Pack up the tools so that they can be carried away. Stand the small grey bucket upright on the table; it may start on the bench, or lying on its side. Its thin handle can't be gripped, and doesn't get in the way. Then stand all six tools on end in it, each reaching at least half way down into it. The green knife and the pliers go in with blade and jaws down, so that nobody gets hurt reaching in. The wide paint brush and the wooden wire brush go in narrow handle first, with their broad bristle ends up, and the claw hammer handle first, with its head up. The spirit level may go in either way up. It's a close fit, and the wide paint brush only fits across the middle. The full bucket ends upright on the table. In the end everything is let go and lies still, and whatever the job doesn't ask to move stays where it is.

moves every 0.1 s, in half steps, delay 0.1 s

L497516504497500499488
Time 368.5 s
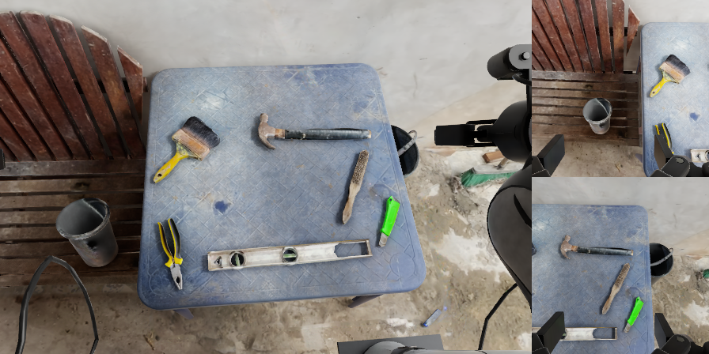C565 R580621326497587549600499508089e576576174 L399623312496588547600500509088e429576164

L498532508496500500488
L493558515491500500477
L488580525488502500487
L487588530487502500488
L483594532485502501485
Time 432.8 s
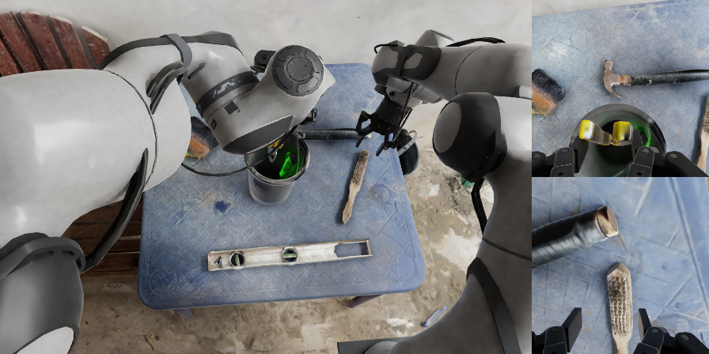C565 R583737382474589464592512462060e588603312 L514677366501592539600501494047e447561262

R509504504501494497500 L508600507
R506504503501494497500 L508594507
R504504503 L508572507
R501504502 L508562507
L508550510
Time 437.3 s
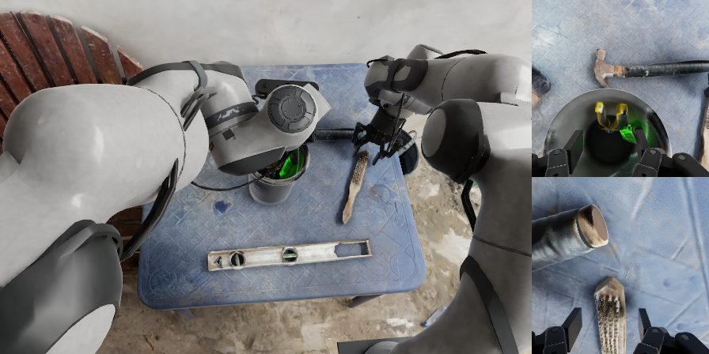C565 R583747379475589463593511465060e586609314 L515689362506592538600496494057e449564265

R501508502502500499460 L424494503464502467500
R499506498502500499460 L424504507462502464500
R499502498500500500460 L430506509462502464500
R499500498500500500461 L439506508461504462500
R498498496499500498470 L447504511460504460500
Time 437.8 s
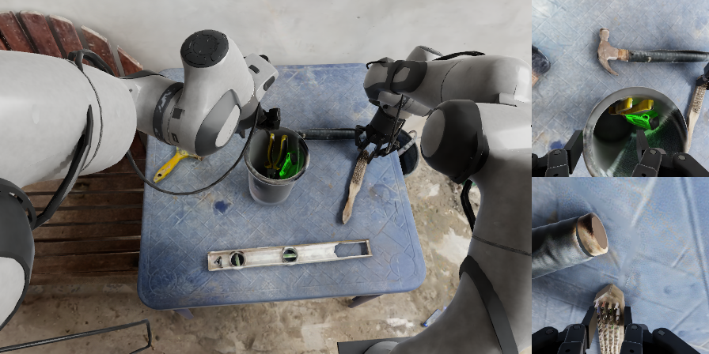C565 R583748380475590464593511465030e586609314 L500686364525595517597475498057e434561268

R499498498499500498471 L455502518461504458500
R499498498499500498471 L460502527460502456500
L463504532462502455500
R503498496 L463504536461502453500
R503498496 L464504538460502451500
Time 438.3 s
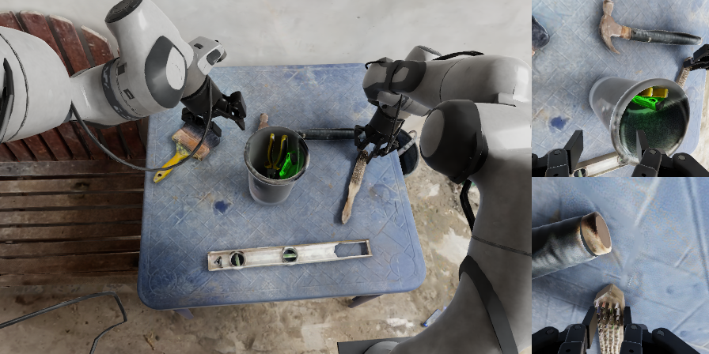C565 R583748380476590464593511465030e586609314 L487684365545589495589455505057e422564273

R503498496 L465504540462500450500
R503498496 L464504542462500450500
R503498496 L467504543462500452500
R503498496 L481504540472500461500
R503498496 L487504539476500465500
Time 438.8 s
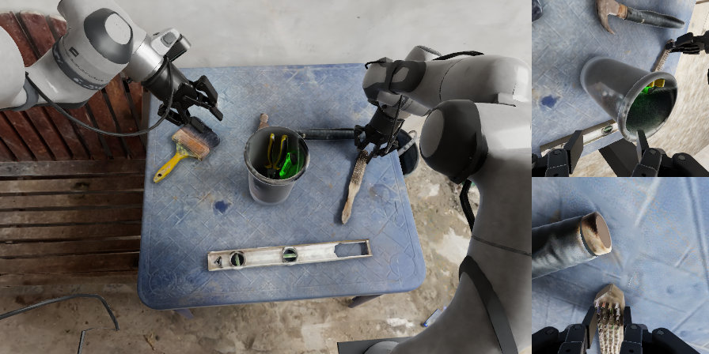C565 R583748380476590464593511465030e586609314 L476684368564573475577438518057e410574283

R503498496 L491504534478500469500
R503498496 L493502529480500472500
R503498496 L490504528481498474500
R503498496 L493506524486496478500
L492506523487496480500
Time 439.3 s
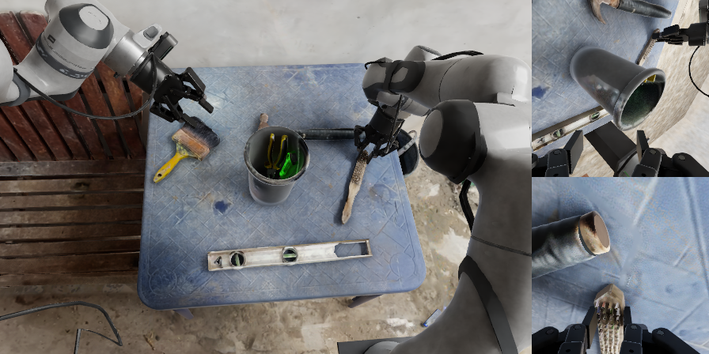C565 R583748380476590464593510465030e586609314 L472683371573560467568431525057e404584290

L493506520486498483500
L490504519486498483500
L489506522486498483500
L493508520488496486500
L498510517490496490500
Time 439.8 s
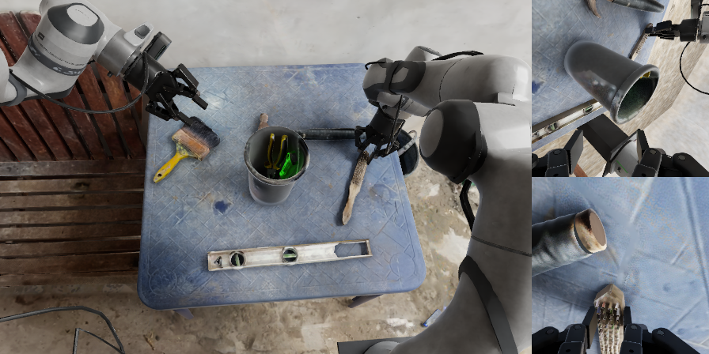C565 R583748380476590463593510464030e586609314 L469682373577553463563428528057e401589293

L503510514491496491500
L506508511493496492500
L506508511494496494500
L508508510494496494500
L505508509495496496500
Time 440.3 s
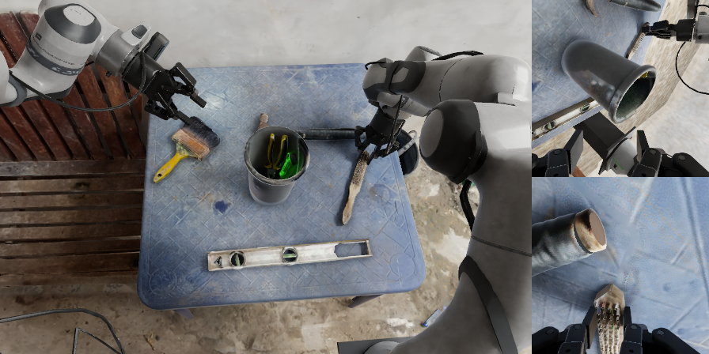C565 R583748380476590463593510464030e586609314 L468682374578550463561426530057e400592294

L504508507
L502506504
hold
hold
hold
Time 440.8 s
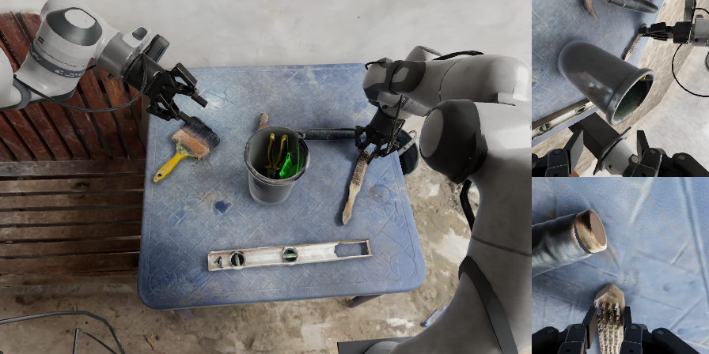C565 R583748380476590464593510464030e586609314 L469684375580547463559426532057e400594296

hold
hold
L496500497
L498500496
L498498496
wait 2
R500488500
R500478500501498502490
R490444499506494503490
R481414494512492505490 L500502496
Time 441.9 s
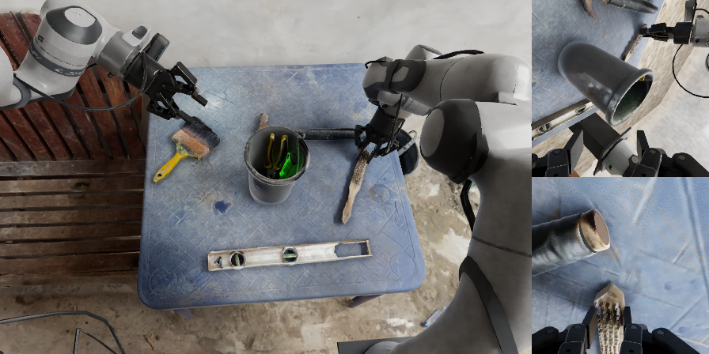C565 R583746380476590464593510465030e586607313 L469683375580548463559426532057e400594296

R466382491520486507490 L500502496
R455360484526480511490 L500502496
R446346477530478513490
R443342470531476515490
R443344467534476516490
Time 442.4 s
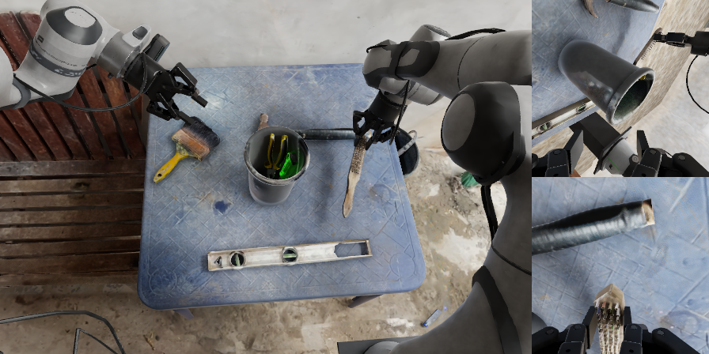C565 R576727382476593474595518476030e584589306 L469683374580548463559426532057e400594295

R443346467534476516490
R444348469534478516490
R446350472535478515490
R446350477535478515490
R447350481535478515490
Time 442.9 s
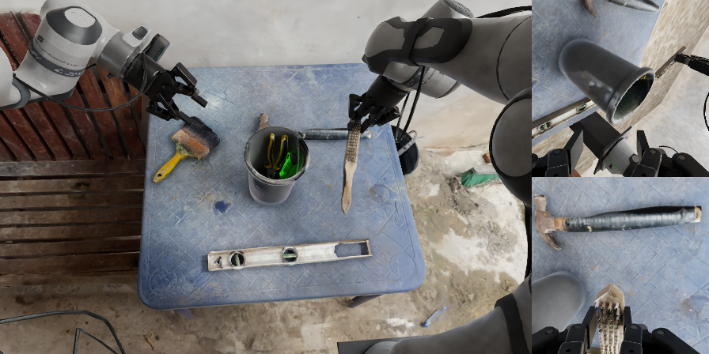C565 R564699378471595489596529495030e581567288 L469683374580548463559426532057e400594295

R447348483535476515490
R447346486537476514490
R448346488537476514490
R447346490538478516490
R444352490538476516490
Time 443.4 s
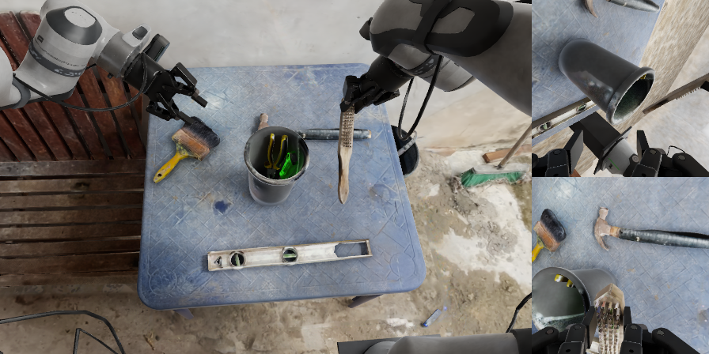C565 R553673375464593504592535516030e576554268 L469683374580548463559426532057e400594295

R442356490538476516490
R437378489541472516490
R430396488542470518490
R425418488544468517490
R422434490546470518490
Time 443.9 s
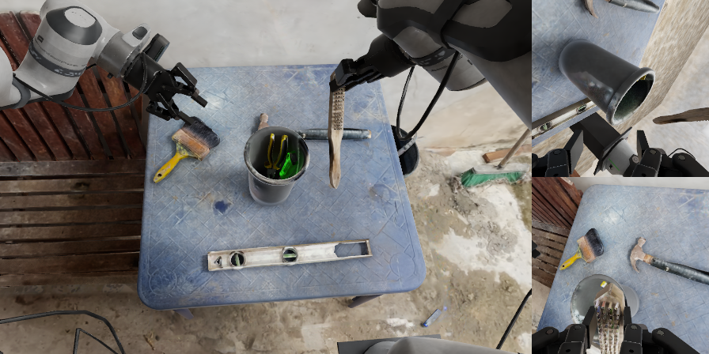C565 R541652372454587518585537538030e570549250 L469683375580548463559426532057e400594295

R420442496548470517490
R419448498548470517490
R420450500548470517490
R421450502551470518490
R421452502551470518490
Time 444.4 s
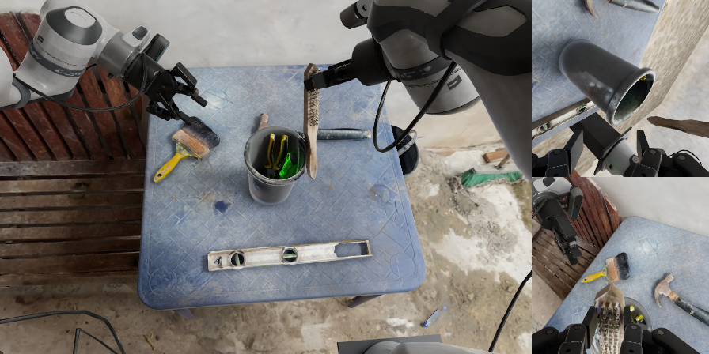C565 R527645369441575529571532563030e568548241 L469684375580548463559426532057e400594295

R427456504548472517490
R446460509537478514490
R454464512534482511490
R459464516531484511490
R459464516529486511490
